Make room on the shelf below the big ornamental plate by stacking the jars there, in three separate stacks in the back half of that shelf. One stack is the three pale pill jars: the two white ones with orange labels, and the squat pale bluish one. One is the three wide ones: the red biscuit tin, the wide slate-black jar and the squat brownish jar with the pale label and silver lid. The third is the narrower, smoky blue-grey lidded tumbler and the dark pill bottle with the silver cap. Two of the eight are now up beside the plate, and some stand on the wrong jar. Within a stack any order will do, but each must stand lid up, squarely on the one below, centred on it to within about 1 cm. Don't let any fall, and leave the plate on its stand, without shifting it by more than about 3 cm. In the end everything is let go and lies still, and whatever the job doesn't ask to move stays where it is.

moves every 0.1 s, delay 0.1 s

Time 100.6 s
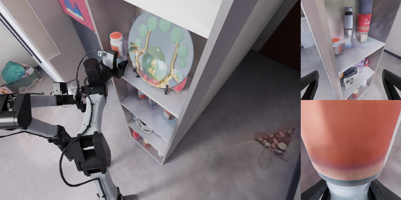C558 R468629391549508587587500451052 L420685368596519519519500402098

R494478493
R497478494504500501490
R497479494505500501490
R497479494505500501490
R497479494505500501490
R497479494505500501490
R497479494505500501490
R497480495505500501490
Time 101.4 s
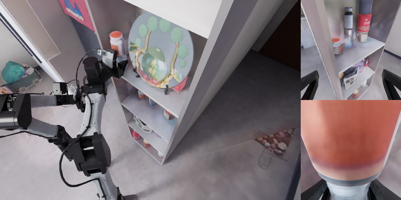C558 R468628390549511587587498451052 L420685368596519519519500402098

R497484496504500501490
R498491497
R500498499
R501502501
R501503502
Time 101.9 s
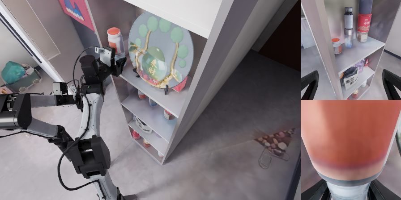C558 R467623389548507587587501451052 L420685368596519519519500402098

R500503502
R500503502
R500504502
R500504502
R500504502
R500504502
R500504502
R500504502
R500504502
R500504502
R500504501
R500504501
R493506493
R486509485
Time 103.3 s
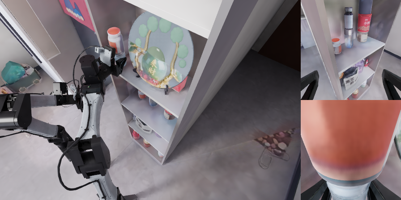C558 R467622389549507587587502451052 L420685368596519519519500402098

R478511473497499499490
R474507463497499499490
R481495464
R484493461
R486501460501501501490
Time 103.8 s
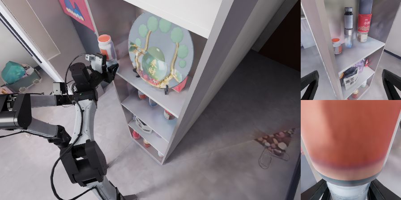C558 R457626381546508588589500454052 L420685368596519519519500402098

R487510465
R488522470
R490531472499500499490
R494533475
R496537481496500498490
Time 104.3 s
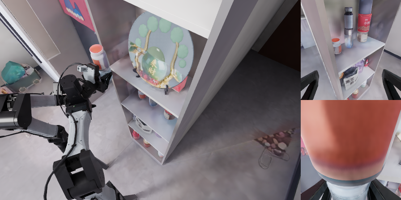C558 R451631371545506589589502454052 L420685368596519519519500402098

R498539485496500498490
R499543486496500498490
R500533488496500498490
R499538491495500498490
R499544493495499498490
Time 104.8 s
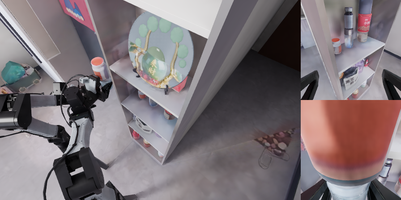C558 R449643367545506589589502455052 L420685368596519519519500402098

R498557494493498498490
R498554496491498497490
R502557497492498497490
R506555496495498498490
R507553496494498498490
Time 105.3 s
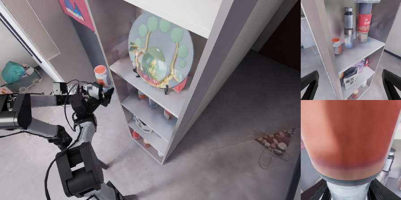C558 R449654366545506589589503455052 L420685368596519519519500402098

R509560497491498496490
R512560499493498497490
R513554499493498497490
R515558501492498496490
R515557503493497497490
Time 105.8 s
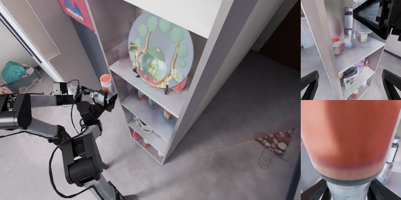C558 R451669367544505589589504455052 L420685368596519519519500402098

R514551502492497497490
R519547510493497496490
R522538518497497497490
R519530517496497497490
R521525521496496497490
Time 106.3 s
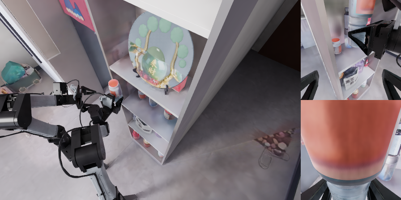C558 R458683371544506590589504456052 L420685368596519519519500402098

R522517525498496498490
R522515524498496497490
R525518524495496497490
R526518526494495497490
R523516525495495497490
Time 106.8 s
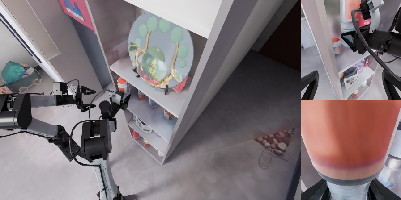C558 R467688381544506590590504456052 L420685368596519519519500402098

R525514525496496497490
R526514527495496497490
R523512525495495497490
R525509525496496497490
R525509526497496497490
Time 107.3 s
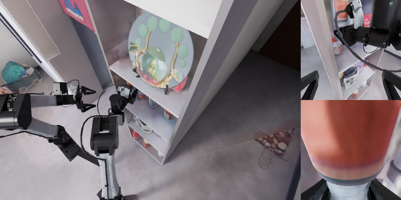C558 R477689392543506590590504457052 L420685368596519519519500402098

R523510524497496498490
R521513521496496498490
R518514517496496498490
R514513515497496498490
R512514512497496497490
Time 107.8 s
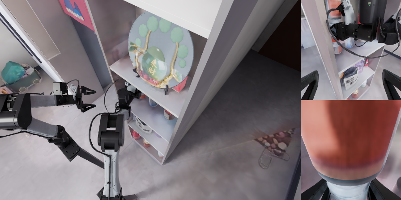C558 R485689402541505591591504458052 L420685368596519519519500402098

R510514509496497497490
R508517506496497498490
R507518504496498498490
R507519503496498498490
R508520503496498498490
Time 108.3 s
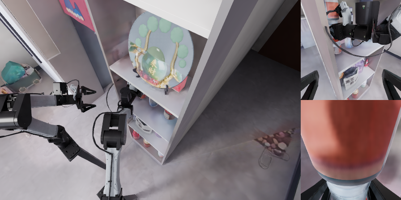C558 R487690405540505592591504460052 L420685368596519519519500402098

R508519503497498498490
R508516502497499498490
R507513500497499498490
R506509500498499498490
R506507500498499498490
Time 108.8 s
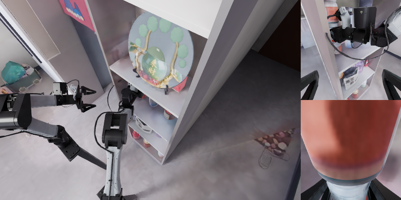C558 R488694406540506592592504460052 L420685368596519519519500402098

R506507500498499498490
R506508499497499498490
R505508499497499498490
R503507499
R500505500
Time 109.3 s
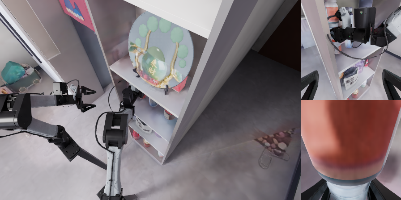C558 R489694406540506592592502460052 L420685368596519519519500402098

R498504500
R499503500
hold
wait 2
R500503500501500500490
R500505500
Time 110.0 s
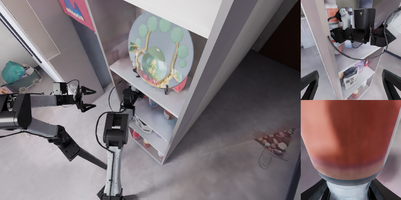C558 R489695406539507592592501461052 L420685368596519519519500402098

R500508500
R500507500
R500501501502500500522
R500501501501500500522
R500501501501500500514
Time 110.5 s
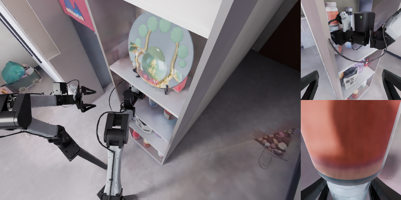C558 R489697406539506592592501461065 L420685368596519519519500402098

R500504500
R500505499
R500506499
R491497489
R482487479
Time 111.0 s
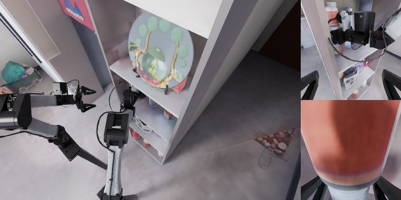C558 R489697406539504592592502461072 L420685368596519519519500402098

R479488466
R475476461
R478469465504501500500
R483473467503502500500
R488481469
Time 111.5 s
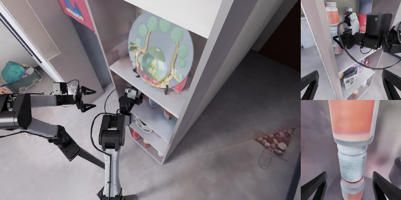C558 R483698394537507593593501463072 L420685368596519519519500402098

R491486471
R491485475501502501500
R492483479
R492481482
R492480484
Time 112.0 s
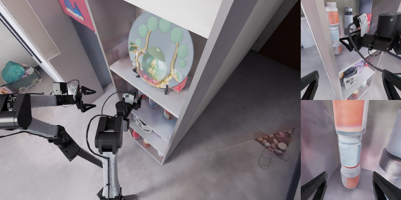C558 R481698386538508592593500462072 L420685368596519519519500402098

R492483485502501501500
R493483485
R493482485
R493482485
R493483488
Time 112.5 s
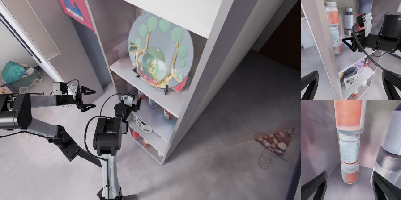C558 R480698382537509592593500463072 L420685368596519519519500402098

R494483491
R496483492
R496483493
R496484493
R496483493
R497485495
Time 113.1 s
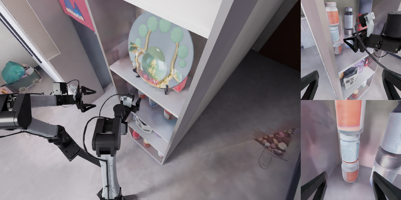C558 R479696380538508592593500462072 L420685368596519519519500402098

R498491497
R500498498
R500503498
R500502499
hold
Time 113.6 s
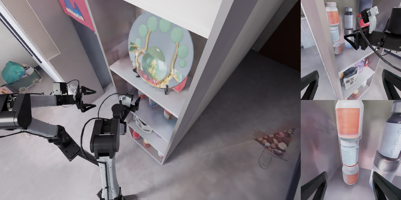C558 R478693379539507592592501461072 L420685368596519519519500402098

hold
hold
hold
hold
hold
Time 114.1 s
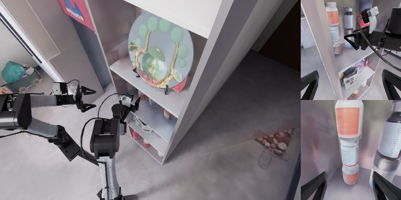C558 R478693379539507592592501461072 L420685368596519519519500402098

hold
hold
hold
hold
hold
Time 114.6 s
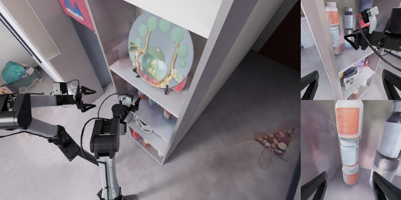C558 R478693379539507592592501461072 L420685368596519519519500402098

hold
hold
hold
hold
hold
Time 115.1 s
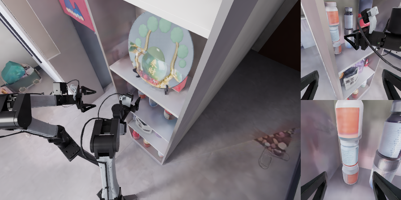C558 R478693379539507592592501461072 L420685368596519519519500402098

done
